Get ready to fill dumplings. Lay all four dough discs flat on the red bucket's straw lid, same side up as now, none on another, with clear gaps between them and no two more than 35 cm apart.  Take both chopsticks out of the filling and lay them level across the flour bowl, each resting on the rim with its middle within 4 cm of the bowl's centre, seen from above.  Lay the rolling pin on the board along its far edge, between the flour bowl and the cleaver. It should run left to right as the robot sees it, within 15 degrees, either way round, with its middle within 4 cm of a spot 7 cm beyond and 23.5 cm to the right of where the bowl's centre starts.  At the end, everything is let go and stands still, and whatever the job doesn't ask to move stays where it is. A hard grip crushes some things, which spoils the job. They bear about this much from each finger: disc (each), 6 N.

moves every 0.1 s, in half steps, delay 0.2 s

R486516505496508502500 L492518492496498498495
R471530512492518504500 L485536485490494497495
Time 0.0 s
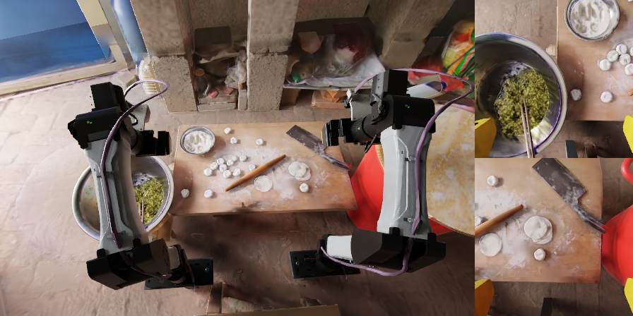C558 R575642358501588548600499499095 L437642345499589546600497509094

R447558521484532507488 L474570469482490495487
R432574532481546509488 L462586460480486495490
R422594543477562509485 L453604451476484493483
R417604549477574509491 L447610447474484496487
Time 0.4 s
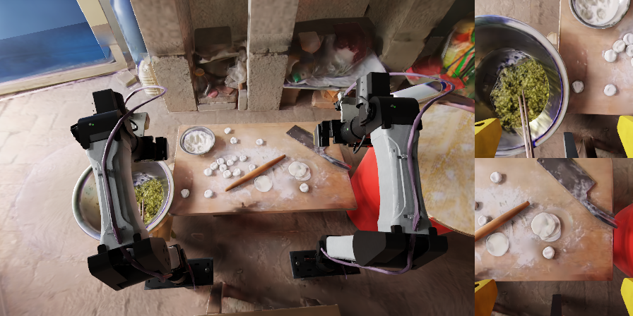C558 R566650359501591541600503492083 L434653342500594535599495515081

R415608549477582509486 L445614447474484496481
R413606549477586509490 L443618447472484496487
R413604549479588509486 L445612453474484496484
R411602547479586509490 L445608457474486498490
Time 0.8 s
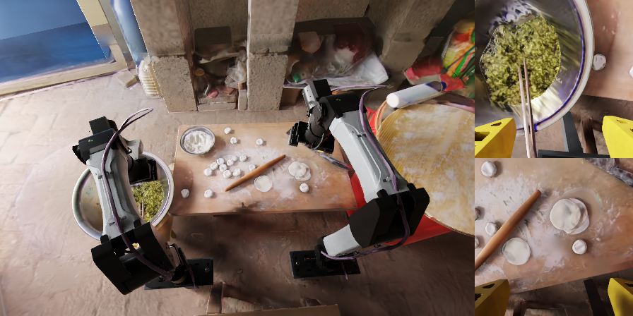C558 R551668365506597522592503462066 L426672332503598519596492527057

R411588547483580509487 L452592463476488497488
R413576545485576511492 L458578468480490499493
R422564537487566511491 L467560476484494501493
R431556526485556511494 L475548477486496501500
